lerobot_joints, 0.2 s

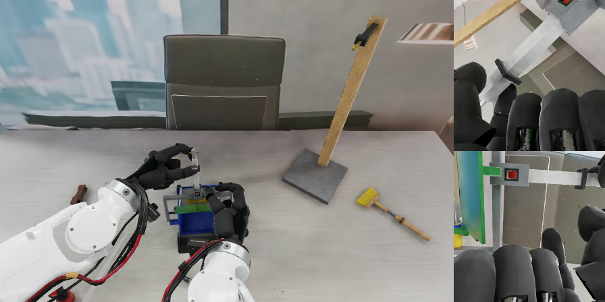R joints -106 -100 58 -95 -15 9 -45, 453 4 188, 79 54 29, -59 55 59, 24, tips -17 -131 192, -8 -161 191, -19 -117 104, -8 -115 99, 5 -116 88. L joints 68 -45 -36 -93 -11 -6 18, 505 51 216, 10 -100 1, 97 9 -22, 21, tips -16 141 198, -11 164 191, -13 122 113, 1 121 103, 13 122 90. Camera 90 -16 695, 69 -1 -73, -2 -100 0
{"right_j1.pos": -106.1, "right_j2.pos": -100.2, "right_j3.pos": 58.4, "right_j4.pos": -95.2, "right_j5.pos": -14.5, "right_j6.pos": 9.1, "right_j7.pos": -45.1, "right_grip.pos": 24, "right_thumb_x.pos": -17.2, "right_thumb_y.pos": -131.4, "right_thumb_z.pos": 191.6, "right_index_x.pos": -8.1, "right_index_y.pos": -160.6, "right_index_z.pos": 191.4, "right_middle_x.pos": -19.1, "right_middle_y.pos": -117.4, "right_middle_z.pos": 104.4, "right_ring_x.pos": -8.4, "right_ring_y.pos": -115.4, "right_ring_z.pos": 98.6, "right_little_x.pos": 4.8, "right_little_y.pos": -116.2, "right_little_z.pos": 87.9, "left_j1.pos": 68.1, "left_j2.pos": -44.8, "left_j3.pos": -36.2, "left_j4.pos": -93.3, "left_j5.pos": -11.0, "left_j6.pos": -5.8, "left_j7.pos": 17.6, "left_grip.pos": 23, "left_thumb_x.pos": -16.4, "left_thumb_y.pos": 140.7, "left_thumb_z.pos": 198.2, "left_index_x.pos": -11.4, "left_index_y.pos": 164.1, "left_index_z.pos": 190.7, "left_middle_x.pos": -13.0, "left_middle_y.pos": 121.9, "left_middle_z.pos": 113.4, "left_ring_x.pos": 1.2, "left_ring_y.pos": 121.1, "left_ring_z.pos": 102.7, "left_little_x.pos": 13.2, "left_little_y.pos": 122.0, "left_little_z.pos": 90.4}

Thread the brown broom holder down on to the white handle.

{"right_j1.pos": -106.1, "right_j2.pos": -100.2, "right_j3.pos": 58.4, "right_j4.pos": -95.2, "right_j5.pos": -14.5, "right_j6.pos": 9.1, "right_j7.pos": -45.1, "right_grip.pos": 27, "right_thumb_x.pos": -16.5, "right_thumb_y.pos": -131.7, "right_thumb_z.pos": 191.3, "right_index_x.pos": -7.8, "right_index_y.pos": -159.9, "right_index_z.pos": 191.0, "right_middle_x.pos": -19.1, "right_middle_y.pos": -117.4, "right_middle_z.pos": 104.4, "right_ring_x.pos": -8.5, "right_ring_y.pos": -115.4, "right_ring_z.pos": 98.5, "right_little_x.pos": 4.8, "right_little_y.pos": -116.2, "right_little_z.pos": 87.9, "left_j1.pos": 68.4, "left_j2.pos": -40.4, "left_j3.pos": -37.9, "left_j4.pos": -96.9, "left_j5.pos": -13.2, "left_j6.pos": -4.5, "left_j7.pos": 16.9, "left_grip.pos": 26, "left_thumb_x.pos": -16.1, "left_thumb_y.pos": 141.0, "left_thumb_z.pos": 198.0, "left_index_x.pos": -11.2, "left_index_y.pos": 163.8, "left_index_z.pos": 190.5, "left_middle_x.pos": -13.0, "left_middle_y.pos": 121.9, "left_middle_z.pos": 113.3, "left_ring_x.pos": 1.2, "left_ring_y.pos": 121.1, "left_ring_z.pos": 102.7, "left_little_x.pos": 13.2, "left_little_y.pos": 122.0, "left_little_z.pos": 90.4}
